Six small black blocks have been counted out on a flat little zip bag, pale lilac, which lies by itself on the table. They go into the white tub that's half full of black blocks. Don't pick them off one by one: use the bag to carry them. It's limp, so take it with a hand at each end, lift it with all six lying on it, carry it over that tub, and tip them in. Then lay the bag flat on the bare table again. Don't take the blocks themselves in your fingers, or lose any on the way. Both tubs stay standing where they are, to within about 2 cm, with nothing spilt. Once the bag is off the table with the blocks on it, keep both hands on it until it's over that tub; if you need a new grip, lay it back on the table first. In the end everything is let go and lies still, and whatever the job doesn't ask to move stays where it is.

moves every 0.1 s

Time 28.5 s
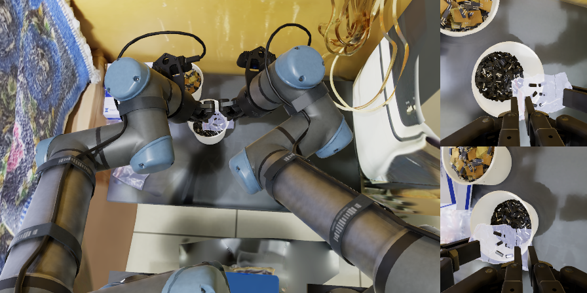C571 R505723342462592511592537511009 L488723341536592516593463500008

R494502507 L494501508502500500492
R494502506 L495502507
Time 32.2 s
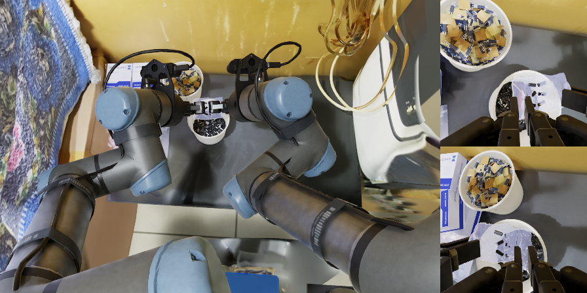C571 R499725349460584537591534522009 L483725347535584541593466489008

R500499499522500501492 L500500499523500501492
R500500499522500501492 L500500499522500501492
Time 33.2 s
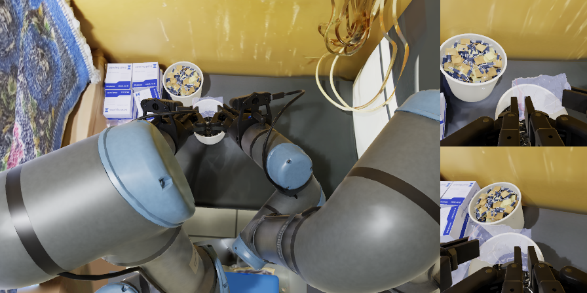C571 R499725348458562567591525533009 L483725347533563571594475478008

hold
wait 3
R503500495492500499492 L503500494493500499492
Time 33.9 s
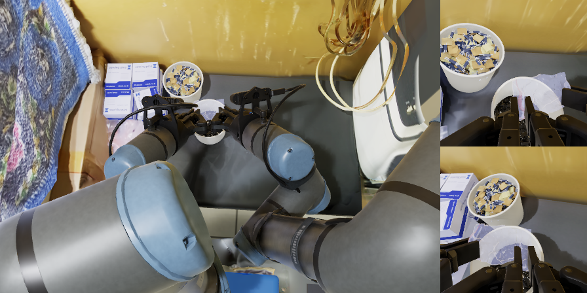C571 R500725346459570558591528530009 L484725345534570563594472480008

R507497484479500499492 L507496485479500499492
R508497485480500499492 L507497485479500499492
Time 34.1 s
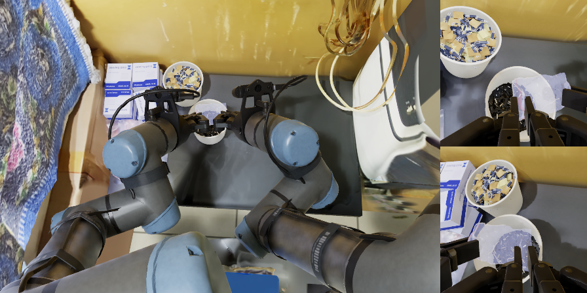C571 R502724343460577549591531526009 L485724342535577553594469484008

R507497485480500499492 L507497485480500499492
R505497490487500500492 L505497490487500499492
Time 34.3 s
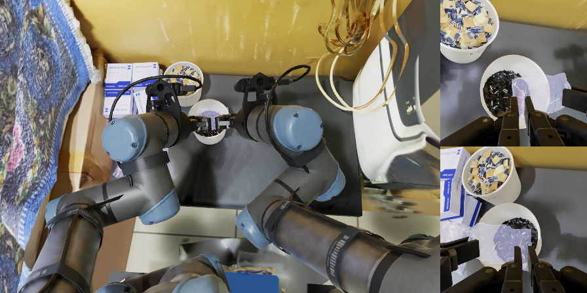C571 R503724341460583539592533523009 L486724339535583543594467488008

R505498489487500500492 L505498489487499499492
R506499488486501499492 L506499488486499499492
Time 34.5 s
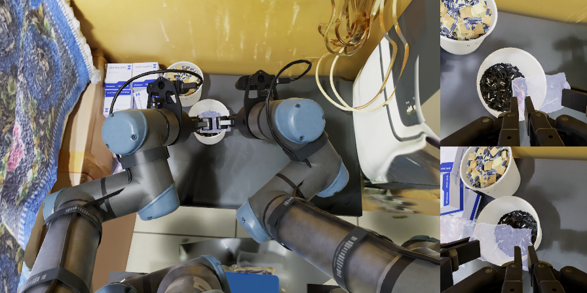C571 R504723339460586533592535520009 L487723337535586537593465491008

R506498489486501499492 L505498489486500499492
R505499489487500499492 L505500488488500499492
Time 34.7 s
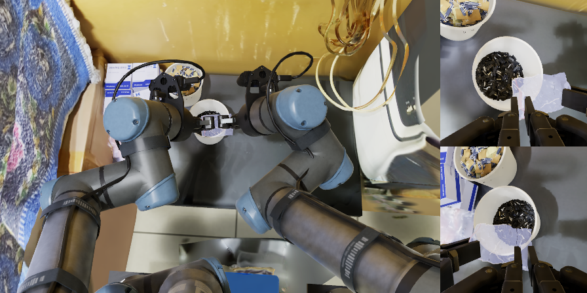C571 R505723336461589525592535516009 L488723335536588530593464494008

R506501487487500500492 L505501487488500499492
R507501486486500500492 L507500486486500500492
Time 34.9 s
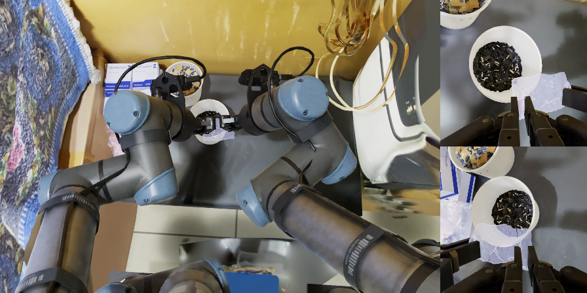C571 R506723334461591518592537514009 L489723333536590523593463497008

R507502486488500500492 L507502487487500499492
R507504486489500499492 L507504486488500499492
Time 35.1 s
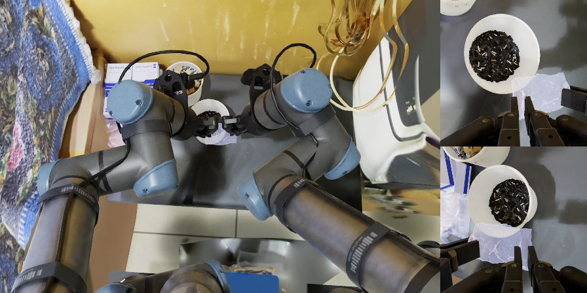C571 R507724332462592511592537511009 L491724330537592515593463500008

R507505485490500499492 L506506485489500499492
R507507486491500499492 L506507486491500500492
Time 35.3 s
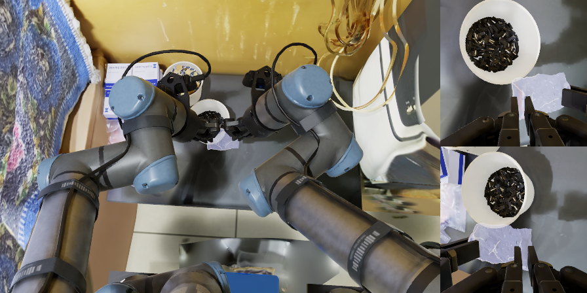C571 R508725329462593505592537508009 L492725328537592509593462502008

R506508487493500500492 L506509487493500500492
R506509489494500500492 L506510488494500500492
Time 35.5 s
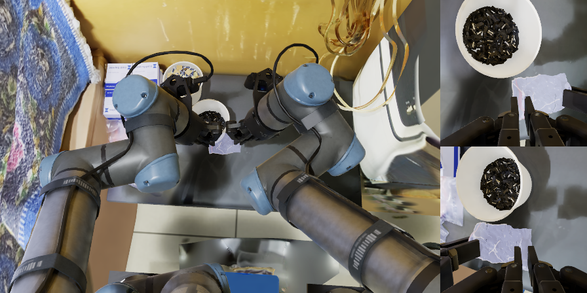C571 R509726327462593501592537507009 L493726326537593506593463504008

R505512489496500500492 L505512488496500500492
R506514490 L505513490497500500492
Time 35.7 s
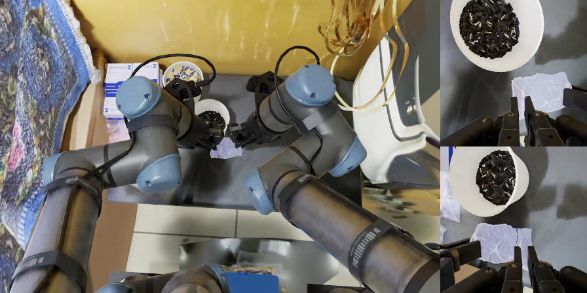C571 R510727325462593499592538506009 L494727324537593503593463504008

R505515490498500500492 L504514491
R504515492 L504514492
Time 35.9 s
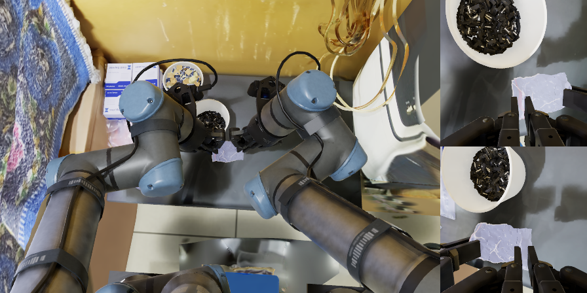C571 R511730323462593498592538506009 L495730322537593503593463505008

R503516492 L503515492
R503516493 L503516493
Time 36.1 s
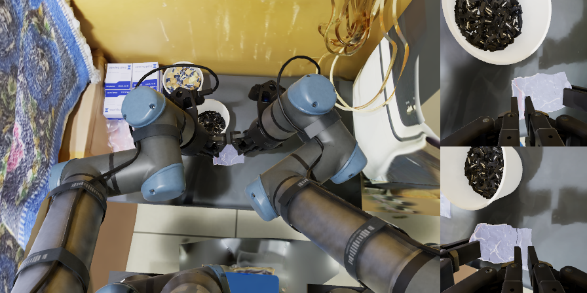C571 R511733322462593498592538505009 L495733321537593503593463505008

R503517494 L502516494
R503517495 L502517495
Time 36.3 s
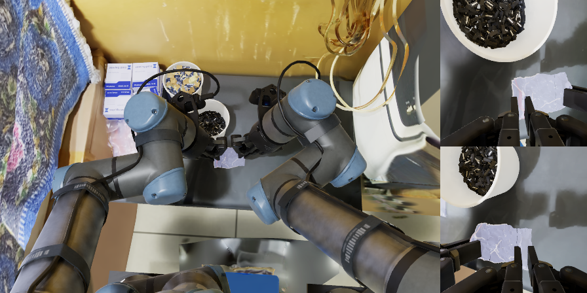C571 R512735321462593498592538505009 L495736320537593503593463505008

R502517495 L502516496
R502511497 L502511497
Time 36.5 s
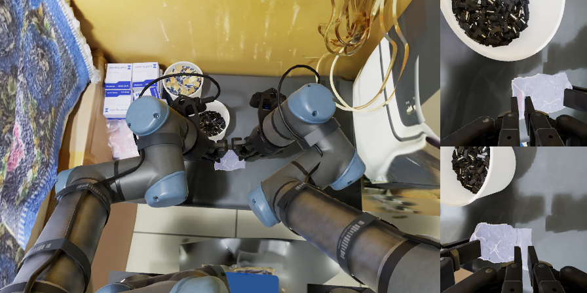C571 R512738321462593498592538505009 L496738319537593503593463505008

R501511498 L501510498
R501511498 L501510498
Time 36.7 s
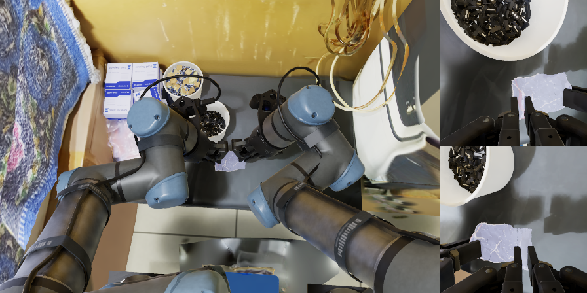C571 R512739320462593498592538505009 L496740319537593503593463505008

R502514497 L501513498
R502512497 L501511498
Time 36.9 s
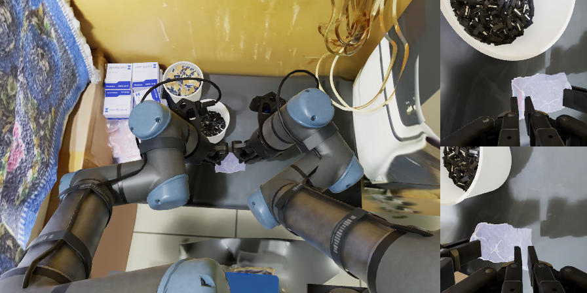C571 R512741320462593498592538505009 L496741319537593503593463505008

R501509498 L500509498
R501508499 L500508498
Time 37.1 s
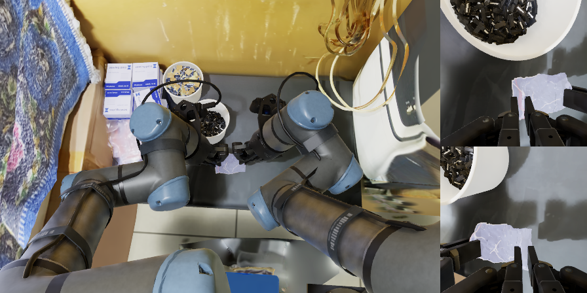C571 R512743320462593498592538505009 L496743319537593503593463505008

R501508499 L500507499
R501510499 L501508500
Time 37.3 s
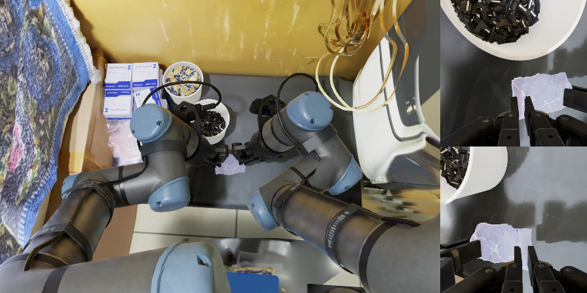C571 R512744320462593498592538505009 L496744319537593503593463505008

R501509499 L501507499
R501508499 L501507499
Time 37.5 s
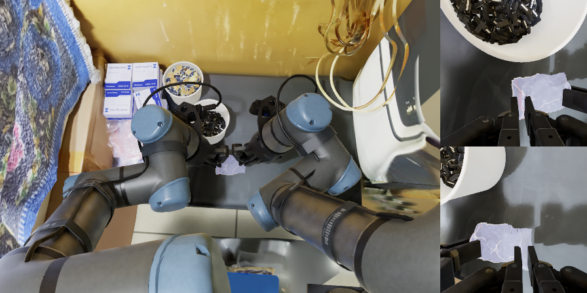C571 R512746320462593498592538505009 L496746319537593503593463505008

R501507499 L500506499
R501506499 L500506499
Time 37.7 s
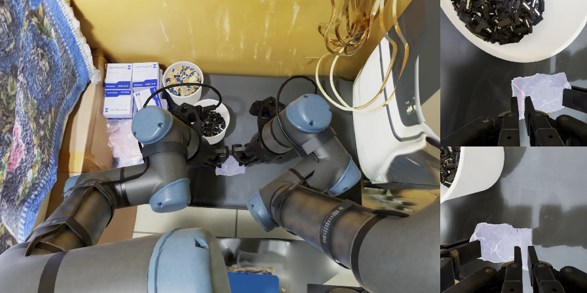C571 R512746320462593498592538505009 L496746319537593503593463505008

R501506499 L500505499
R501504499 L500504499
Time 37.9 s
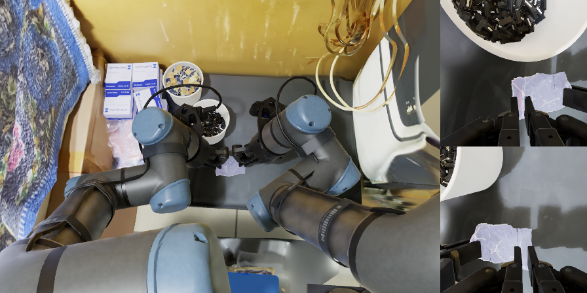C571 R512747320462593498592538505009 L496747318537593503593463505008

R501504499 L500504500
R501504499 L500504499
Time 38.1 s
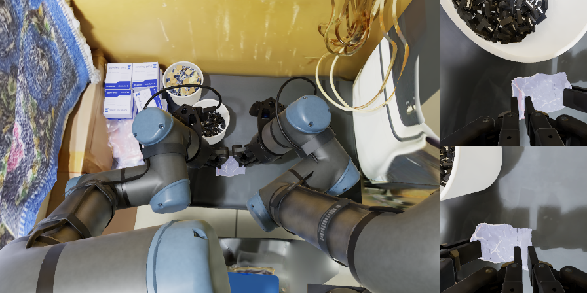C571 R512748320462593498592538505009 L496748318537593503593463505008

R501505499 L500504499
R501505499 L500503499
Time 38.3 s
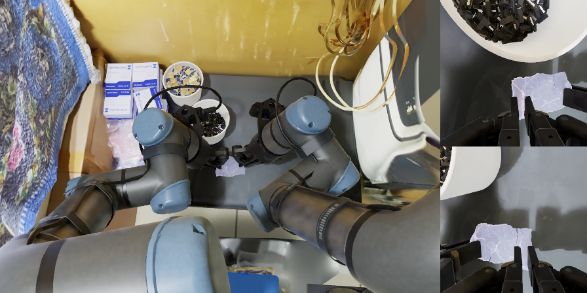C571 R512748320462593498592538505009 L496748318537593503593463505008

R501504499 L500503500
R501504499 L500504500
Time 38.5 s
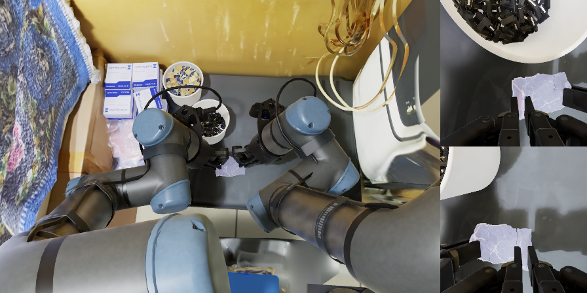C571 R512749320462593498592538505009 L496749318537593503593463505008

R501504499 L500504500
R501505499 L500504499
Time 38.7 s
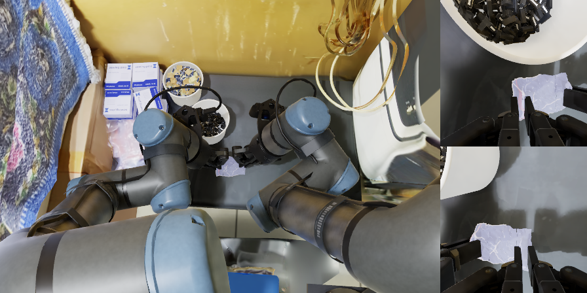C571 R512749320462593498592538505009 L496749318537593503593463505008

R501504499 L500503499
R501504499 L500504499
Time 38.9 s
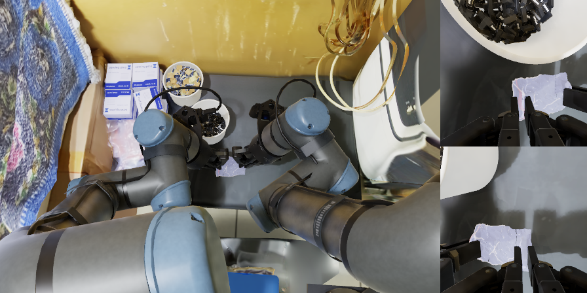C571 R512750320462593498592538505009 L496750318537593503593463505008

R501504499 L500504500
R501505499 L501504500
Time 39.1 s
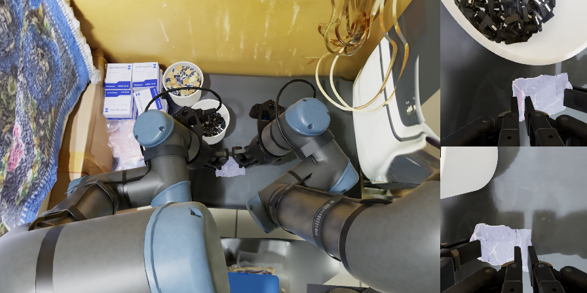C571 R512750320462593498592538505009 L496751318537593503593463505008

R501504499 L501502499
R501502499 L501501499
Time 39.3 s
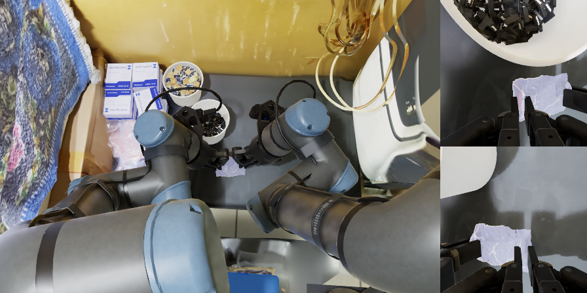C571 R512751320462593498592538505009 L496751318537593503593463505008

hold
hold
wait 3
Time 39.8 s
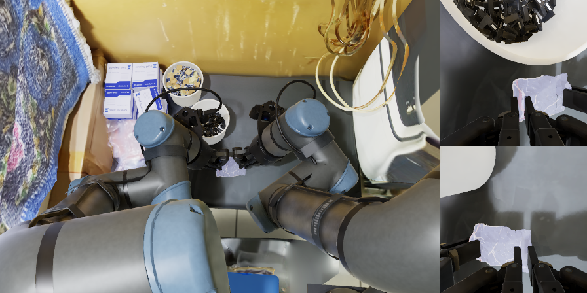C571 R513751319462593497592538505009 L496751318537593503593463505008

R501500500500500500514 L499499500499499500514
R501499500500500500512 L499498500499499500512
